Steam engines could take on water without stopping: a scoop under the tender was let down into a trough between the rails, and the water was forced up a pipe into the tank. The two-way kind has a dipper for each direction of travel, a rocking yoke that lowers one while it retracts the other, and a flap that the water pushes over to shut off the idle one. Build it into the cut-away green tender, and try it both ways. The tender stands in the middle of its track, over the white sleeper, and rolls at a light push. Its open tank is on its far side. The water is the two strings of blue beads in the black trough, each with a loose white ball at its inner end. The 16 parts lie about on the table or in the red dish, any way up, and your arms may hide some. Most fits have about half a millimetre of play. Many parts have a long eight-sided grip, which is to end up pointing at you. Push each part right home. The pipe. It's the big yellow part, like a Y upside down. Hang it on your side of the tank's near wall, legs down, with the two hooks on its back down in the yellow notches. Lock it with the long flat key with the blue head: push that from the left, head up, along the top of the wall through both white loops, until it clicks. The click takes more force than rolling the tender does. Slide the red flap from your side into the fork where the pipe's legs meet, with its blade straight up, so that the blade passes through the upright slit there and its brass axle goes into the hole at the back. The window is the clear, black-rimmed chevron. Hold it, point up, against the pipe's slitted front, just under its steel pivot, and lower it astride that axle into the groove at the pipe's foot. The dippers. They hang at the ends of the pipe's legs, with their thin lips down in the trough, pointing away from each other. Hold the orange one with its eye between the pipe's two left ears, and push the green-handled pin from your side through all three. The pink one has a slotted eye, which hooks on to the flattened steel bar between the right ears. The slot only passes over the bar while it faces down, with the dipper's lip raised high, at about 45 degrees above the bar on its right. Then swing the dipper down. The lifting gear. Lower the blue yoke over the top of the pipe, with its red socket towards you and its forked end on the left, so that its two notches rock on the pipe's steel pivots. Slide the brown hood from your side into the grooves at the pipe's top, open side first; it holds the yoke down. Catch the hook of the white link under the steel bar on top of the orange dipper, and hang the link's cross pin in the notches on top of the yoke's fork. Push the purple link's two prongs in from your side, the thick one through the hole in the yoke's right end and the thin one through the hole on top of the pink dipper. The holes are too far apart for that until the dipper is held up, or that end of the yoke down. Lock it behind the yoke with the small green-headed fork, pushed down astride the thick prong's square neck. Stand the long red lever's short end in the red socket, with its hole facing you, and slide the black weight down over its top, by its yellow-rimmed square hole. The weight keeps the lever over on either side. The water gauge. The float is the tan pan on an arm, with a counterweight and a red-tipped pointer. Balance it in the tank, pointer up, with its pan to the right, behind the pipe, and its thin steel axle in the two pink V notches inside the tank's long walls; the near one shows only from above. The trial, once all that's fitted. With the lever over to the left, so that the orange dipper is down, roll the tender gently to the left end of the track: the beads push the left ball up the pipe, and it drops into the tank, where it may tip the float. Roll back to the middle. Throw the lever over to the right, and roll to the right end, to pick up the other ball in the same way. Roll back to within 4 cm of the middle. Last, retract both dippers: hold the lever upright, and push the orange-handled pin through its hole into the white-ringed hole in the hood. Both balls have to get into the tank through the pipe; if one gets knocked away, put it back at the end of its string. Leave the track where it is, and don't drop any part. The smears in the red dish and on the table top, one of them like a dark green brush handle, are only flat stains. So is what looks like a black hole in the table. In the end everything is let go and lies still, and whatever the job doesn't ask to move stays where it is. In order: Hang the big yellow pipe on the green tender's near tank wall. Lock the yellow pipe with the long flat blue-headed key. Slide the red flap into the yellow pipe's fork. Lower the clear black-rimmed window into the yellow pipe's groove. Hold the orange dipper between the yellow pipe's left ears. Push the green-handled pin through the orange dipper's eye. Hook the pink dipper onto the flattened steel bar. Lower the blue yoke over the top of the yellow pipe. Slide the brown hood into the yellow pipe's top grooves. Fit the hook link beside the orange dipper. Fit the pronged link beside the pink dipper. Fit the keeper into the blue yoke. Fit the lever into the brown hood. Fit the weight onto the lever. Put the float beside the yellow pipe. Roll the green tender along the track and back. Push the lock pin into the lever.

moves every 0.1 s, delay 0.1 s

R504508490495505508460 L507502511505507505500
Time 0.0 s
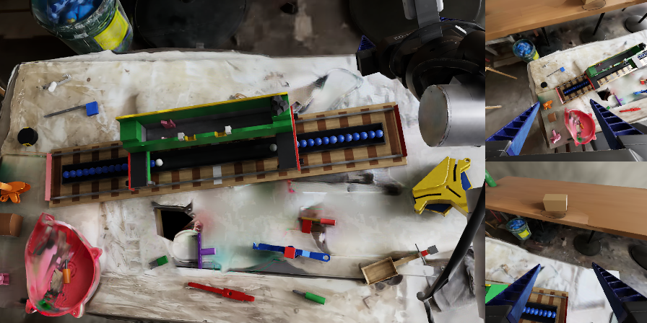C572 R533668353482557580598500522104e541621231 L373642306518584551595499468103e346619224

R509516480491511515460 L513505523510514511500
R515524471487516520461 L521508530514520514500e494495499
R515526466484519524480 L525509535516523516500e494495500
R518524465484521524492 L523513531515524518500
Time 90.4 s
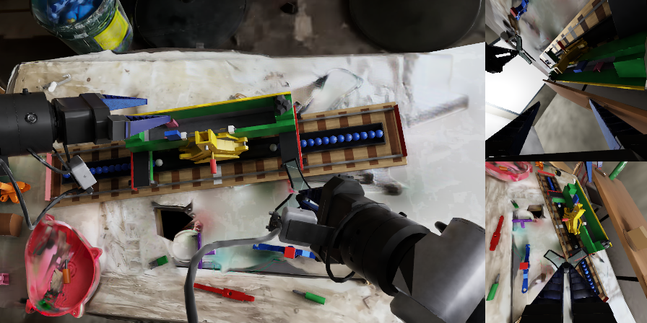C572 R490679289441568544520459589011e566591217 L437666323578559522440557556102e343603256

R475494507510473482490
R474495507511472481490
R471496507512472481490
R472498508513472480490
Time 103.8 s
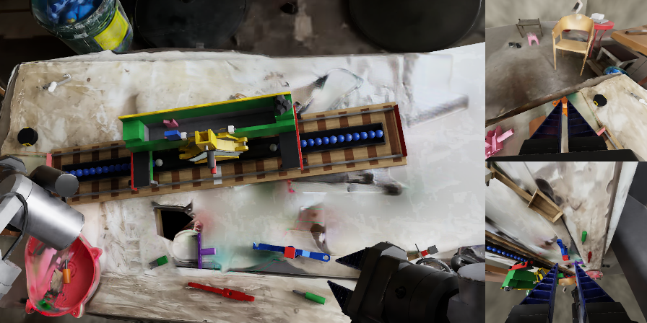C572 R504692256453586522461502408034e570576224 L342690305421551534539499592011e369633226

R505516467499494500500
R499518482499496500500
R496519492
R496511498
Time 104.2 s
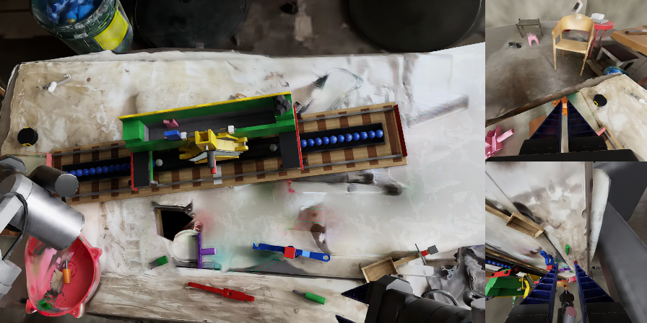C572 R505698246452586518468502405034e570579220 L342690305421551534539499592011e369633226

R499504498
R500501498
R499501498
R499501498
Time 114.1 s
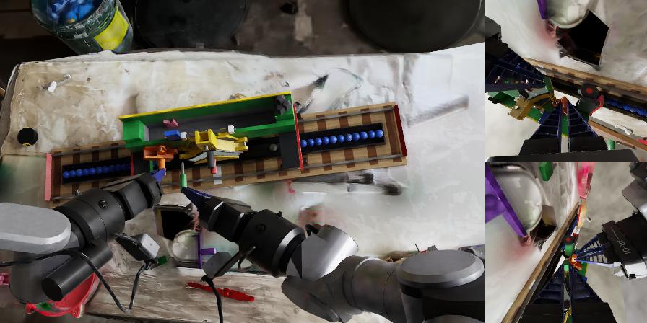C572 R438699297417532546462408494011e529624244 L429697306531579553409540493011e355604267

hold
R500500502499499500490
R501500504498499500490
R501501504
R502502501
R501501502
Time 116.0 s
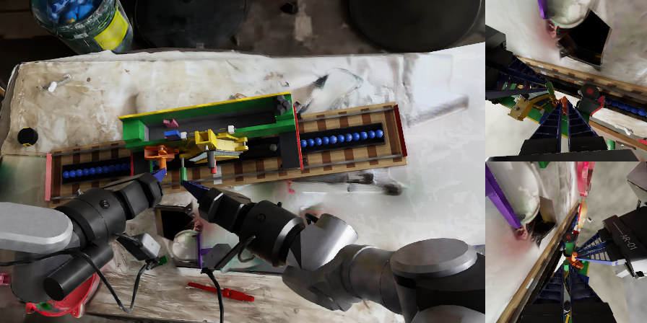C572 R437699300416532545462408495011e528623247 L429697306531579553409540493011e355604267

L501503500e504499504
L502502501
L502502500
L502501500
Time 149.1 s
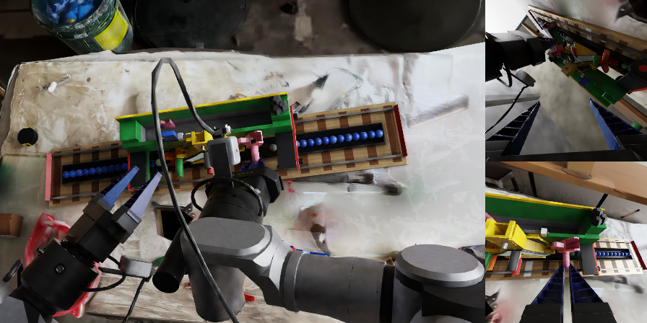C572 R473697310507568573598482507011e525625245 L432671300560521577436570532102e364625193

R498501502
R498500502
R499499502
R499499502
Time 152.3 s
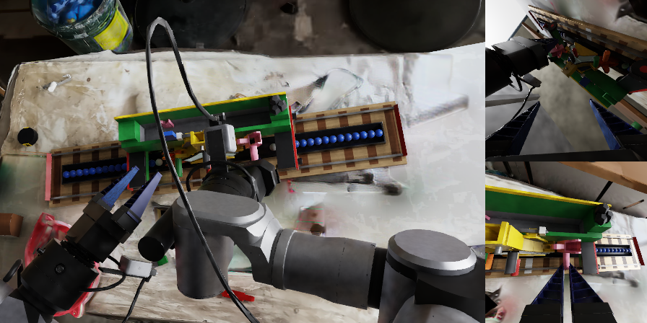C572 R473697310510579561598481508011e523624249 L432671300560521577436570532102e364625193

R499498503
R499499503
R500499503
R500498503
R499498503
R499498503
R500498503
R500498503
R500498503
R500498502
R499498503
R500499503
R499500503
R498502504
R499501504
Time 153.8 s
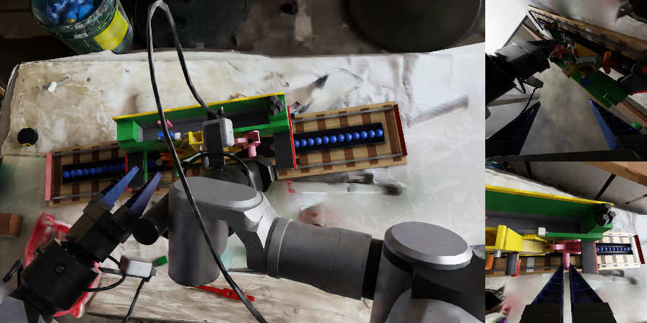C572 R472698310511581558598481508011e522623251 L432671300560521577436570532102e364625193

R500500505
R500499504
R500499503
R500499502
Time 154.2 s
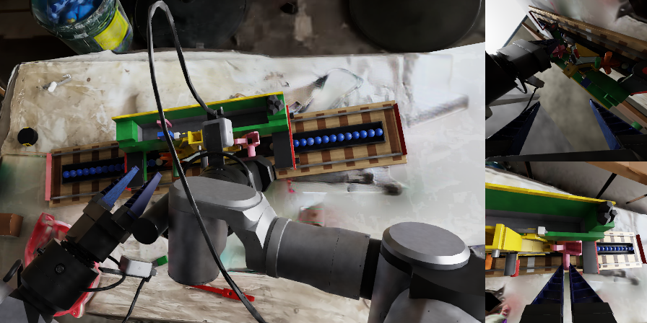C572 R472698310511581558598481508011e521623251 L432671300560521577436570532102e364625193

R500499502
R500499501
hold
R501499500
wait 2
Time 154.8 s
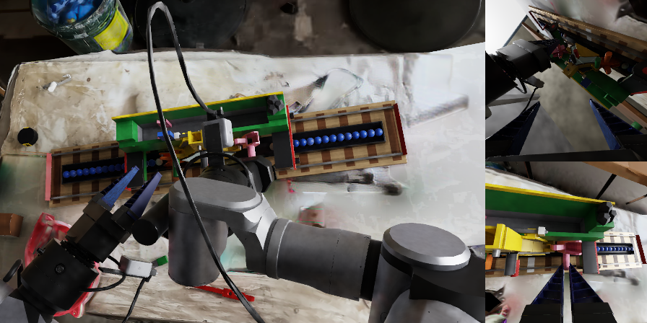C572 R472698310511581558598481508011e521623250 L432671300560521577436570532102e364625193

R501500501
R501500501
R500500502
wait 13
R499501502
R499502502
R498502502
R498501502
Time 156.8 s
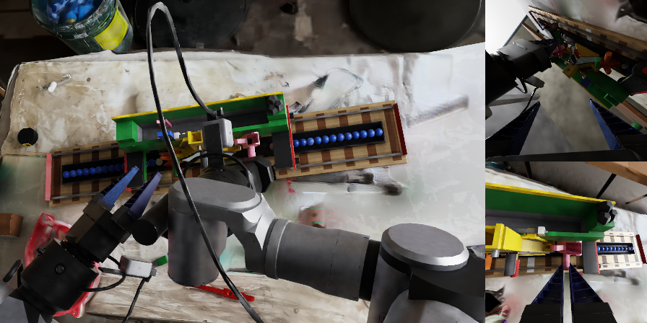C572 R472698310511581558598481508011e521624250 L432671300560521577436570532102e364625193

R499500502
hold
R500500502
R501500502
R501500502
R502500502
R502500502
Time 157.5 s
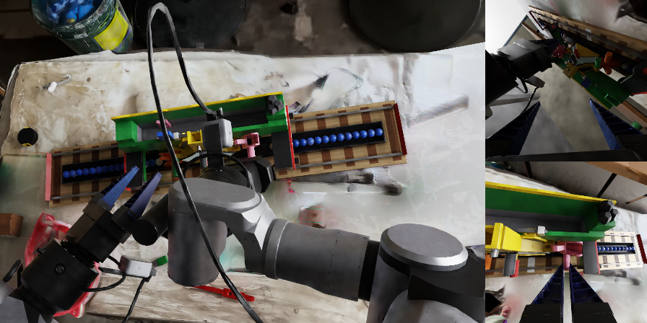C572 R471699310511581558598481508011e521624250 L432671300560521577436570532102e364625193

R503500502
R502499502
R501499502
R501500502
R500500502
R500499502
R500499502
R500500502
R500499502
R500499502
R501499502
R501499502
R500499502
R500500502
R500499502
R500499502
R501499502
R501499502
R500501503
R499502504
R499502505
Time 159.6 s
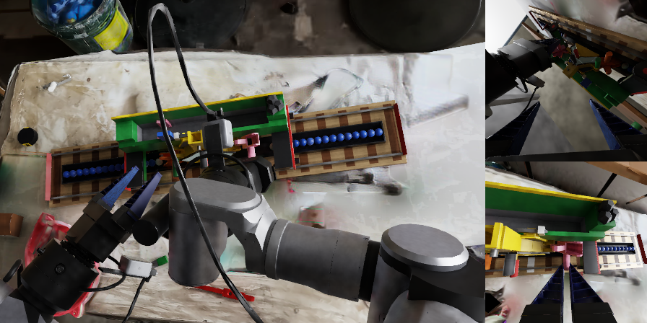C572 R472699310511581558598481508011e521624250 L432671300560521577436570532102e364625193

R499500506
R500499504
R500499503
R500499502
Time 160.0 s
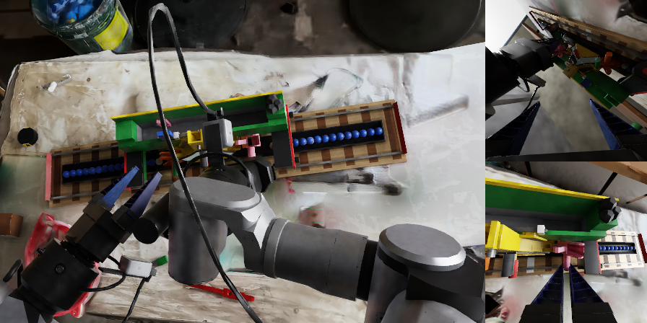C572 R471699310511581558598481508012e520624250 L432671300560521577436570532102e364625193

R500499501
R500499500
R500499499
R500499498
R501500497
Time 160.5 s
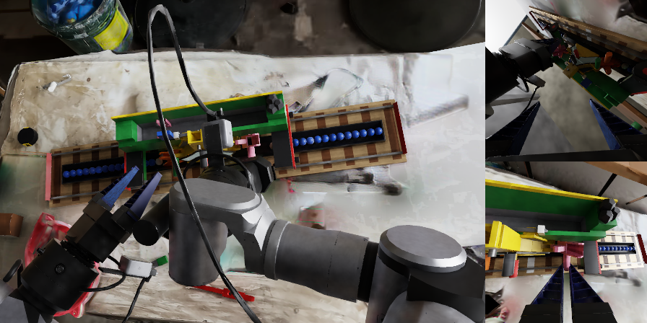C572 R471699310511580559598481508012e521624250 L432671300560521577436570532102e364625193

R501500498
R500501499
R500501500
R500501501
hold
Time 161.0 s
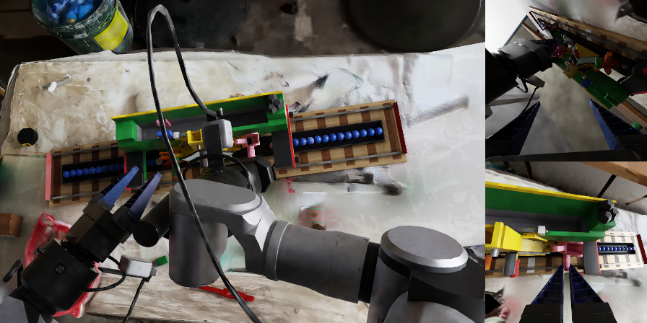C572 R471699310511580559598481508011e521624250 L432671300560521577436570532102e364625193

hold
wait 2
R499502501
R498502500
R498501500
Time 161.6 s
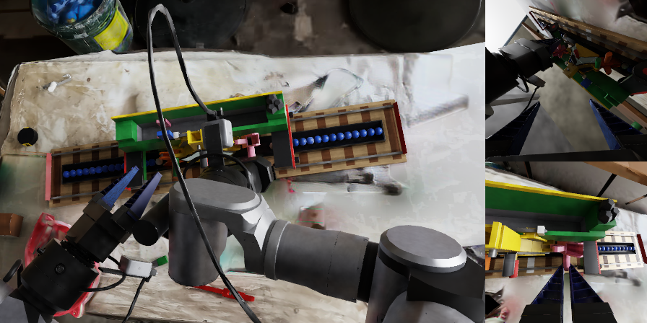C572 R471699310511580559598481508011e520624250 L432671300560521577436570532102e364625193

R498501501
hold
R500501501
R502501501
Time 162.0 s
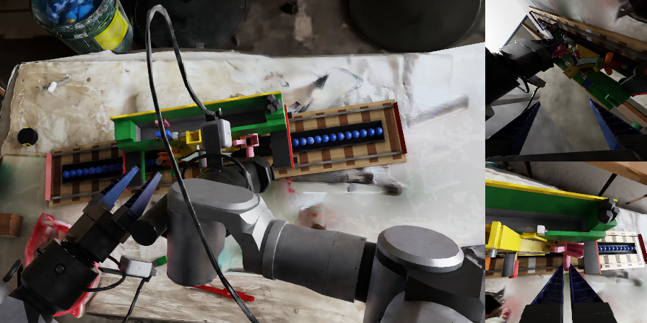C572 R471699310511580559598481508011e520624250 L432671300560521577436570532102e364625193

R502501501
R503500501
R504500501
R504500501
R503500501
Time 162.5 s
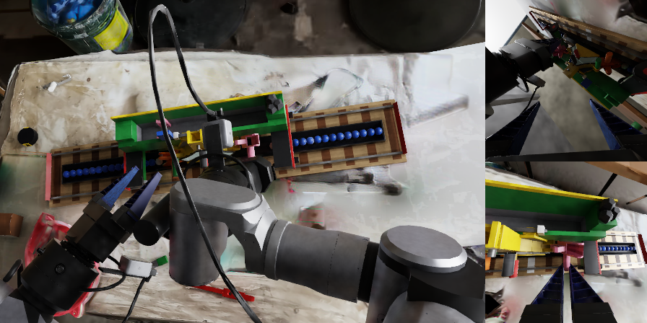C572 R471699310510580559598482508011e521624250 L432671300560521577436570532102e364625193

R502500501
R501500501
R500500501
R499500501
R500501501
R500501501
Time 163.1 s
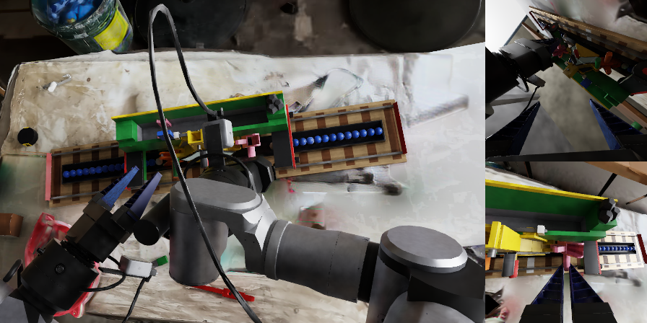C572 R471699310511580558598481508011e521624250 L432671300560521577436570532102e364625193

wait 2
R500498501496500499490
R500495501492500497490
R500493501491501497490
R500493502491501497490
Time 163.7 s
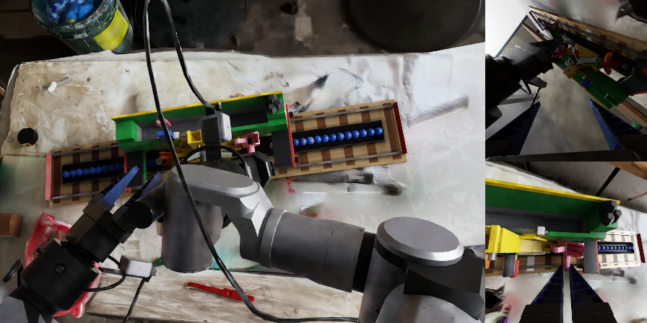C572 R472698310512585552597480510012e519623253 L432671300560521577436570532102e364625193

R499493502491500497490
R499493501491500497490
R499493501491501497490
R499494501491501497490
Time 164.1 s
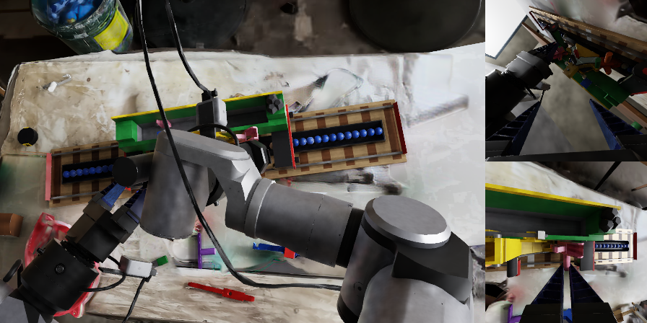C572 R472695310516590540597477512012e515620258 L432671300560521577436570532102e364625193

R500497501495500499490
Re500496505
Re501497504
hold
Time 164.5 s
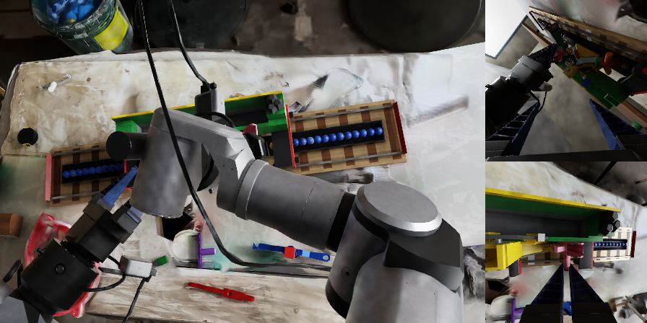C572 R472694311518593534596477513011e513618261 L432671300560521577436570532102e364625193

hold
hold
R500499500
R500499499500501501490
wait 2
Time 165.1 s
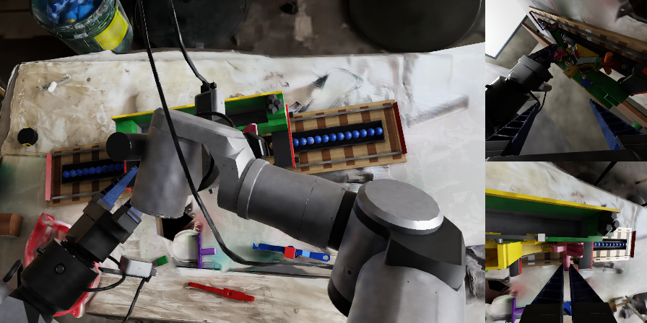C572 R472694311517592534597477513011e514618261 L432671300560521577436570532102e364625193

R499503499
R499505499
R498506499
R498506500e498497504
R498505500e499496505
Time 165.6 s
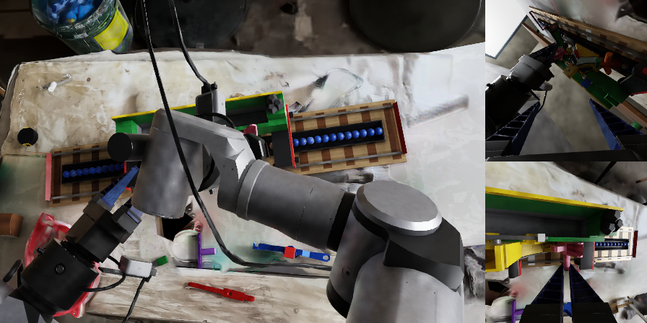C572 R471696311517593534597478512011e513618261 L432671300560521577436570532102e364625193

R500502500
hold
hold
hold
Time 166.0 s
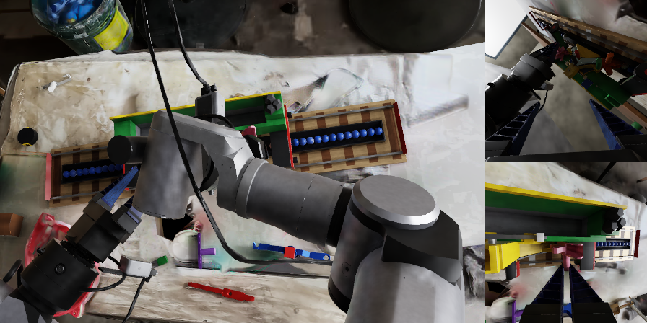C572 R471696310517593534597478513011e513617262 L432671300560521577436570532102e364625193

R500501501
R499502502
R499502502
R499500503
R498499502
R498499502
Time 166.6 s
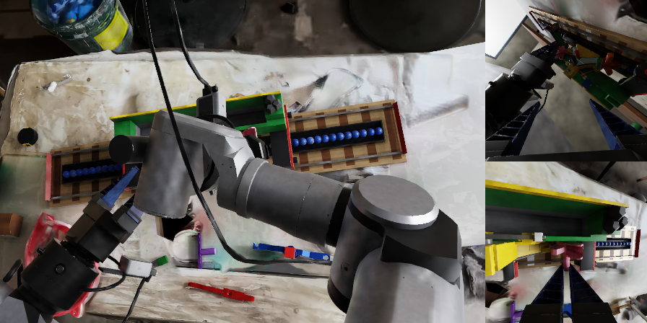C572 R471697310517593533597477512011e513617262 L432671300560521577436570532102e364625193

R498499501e500495505
Re500495505
R499499500
hold
R499500499
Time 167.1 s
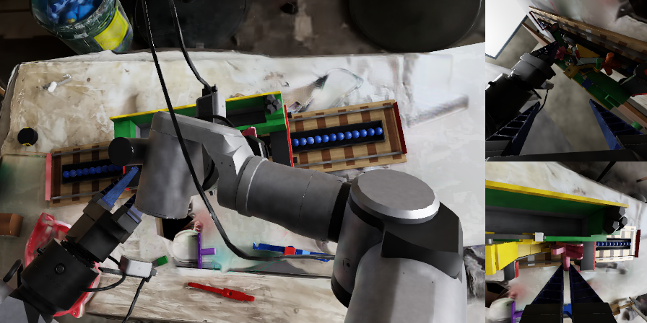C572 R471697310517593533597478512011e514616263 L432671300560521577436570532102e364625193

R499500498
R499500499
hold
R500501500
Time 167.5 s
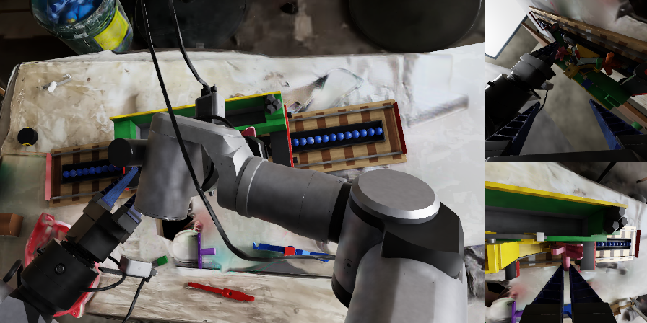C572 R471697310517593534597478512011e514616263 L432671300560521577436570532102e364625193

R500501501e499495505
Re499495505
hold
hold
hold
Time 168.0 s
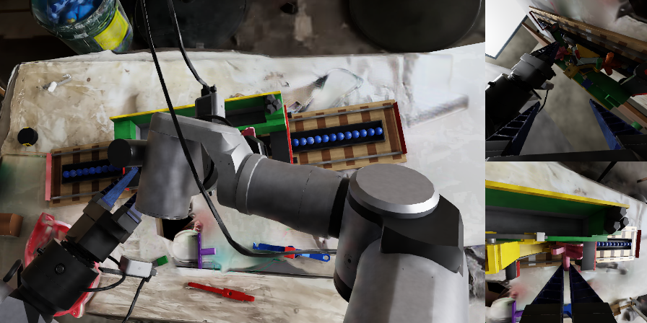C572 R471697310517593534597478513011e513615264 L432671300560521577436570532102e364625193

R499501500497503499490
R497503500494506498490
R497501500496504499490
hold
hold
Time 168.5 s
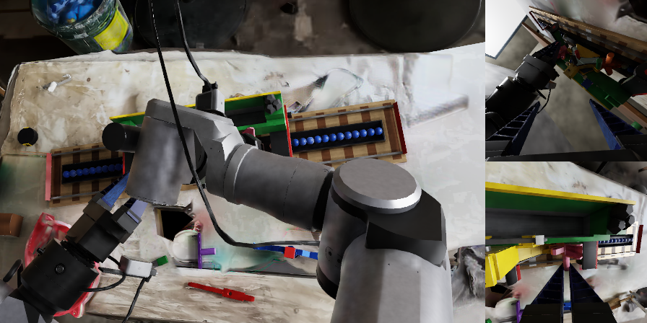C572 R470698310520594528597477509011e509615266 L432671300560521577436570532102e364625193

hold
R499501501
R498503501500502499490
R498502501
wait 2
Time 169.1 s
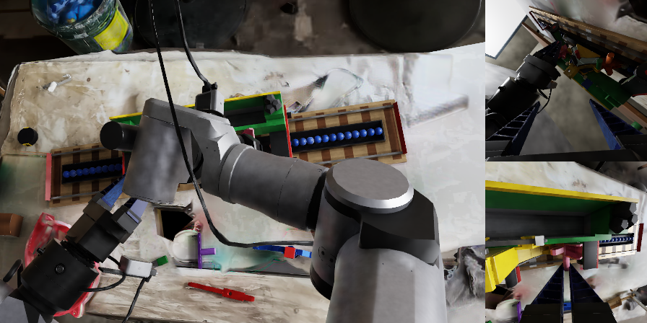C572 R470698310521594527597476507011e509615265 L432671300560521577436570532102e364625193

hold
R501502501499499508490
R502503502499499516490
R504504502499500518490
R504503501498500518490
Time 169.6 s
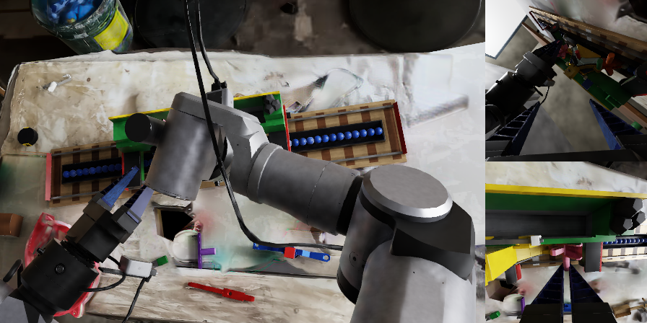C572 R470700310506596526599491509011e517615263 L432671300560521577436570532102e364625193

R504503502498501518490
R504504502498501518490
R503504501499501518490
R504504501499501517490
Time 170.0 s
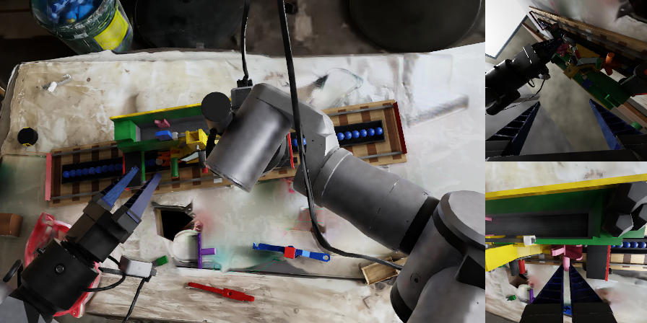C572 R470701310479595524598519509011e531615256 L432671300560521577436570532102e364625193

R504504502498500517490
R504504502497501518490
R505507502499502503514
R505509502501502489500
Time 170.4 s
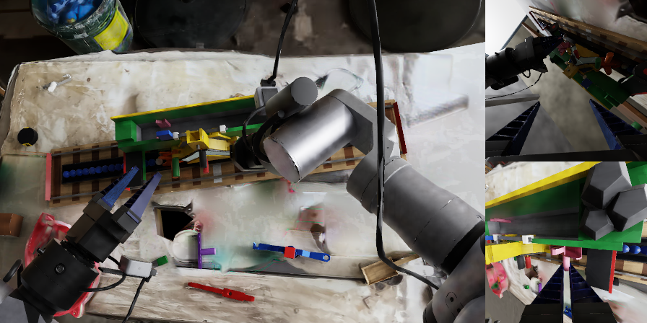C572 R471703311459588522591540509013e537615251 L432671300560521577436570532102e364625193

R495507498502499487500
R492509494501499488491
R491508494500499493490
R492506495499499498495
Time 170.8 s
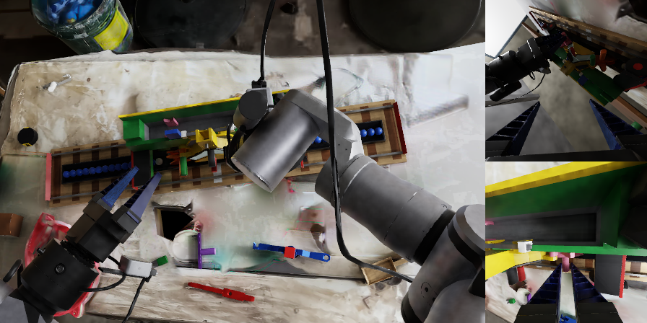C572 R471706312474593525597524509017e532616254 L432671300560521577436570532102e364625193

R496506496
R494505496
R493505495
R493504496
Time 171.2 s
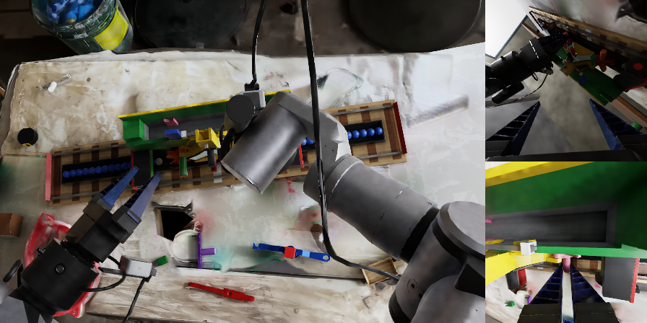C572 R469707312476594525597523509015e529617255 L432671300560521577436570532102e364625193

R495503496
R496502496e497504496
R497502496e498504496
R497501495
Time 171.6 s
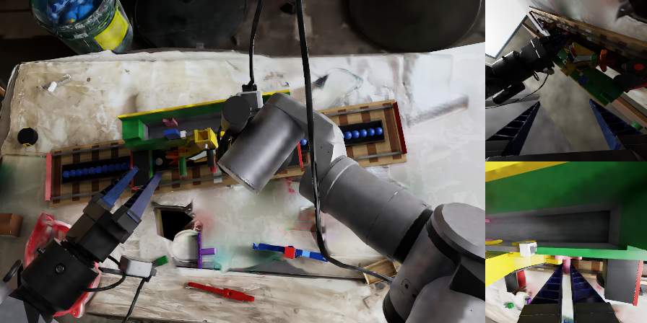C572 R468708312476594525597522509015e528618255 L432671300560521577436570532102e364625193

R497501496
R497501496
R497501496
R497502496
R497502495
R498501496
R498501496
R498501497
R498501497
R498501497
R498501497
R498501497
R498501497
R499501498
